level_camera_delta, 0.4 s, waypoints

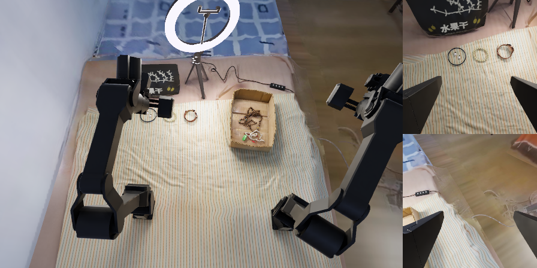R 455 530 377, 40 69 60, 84 -3 -54, 86. L -161 613 429, 6 86 51, 99 1 -13, 85. Camera 831, 1 88 48, 100 -2 0

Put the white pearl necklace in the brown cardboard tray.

R500500500 L487503491503493498501
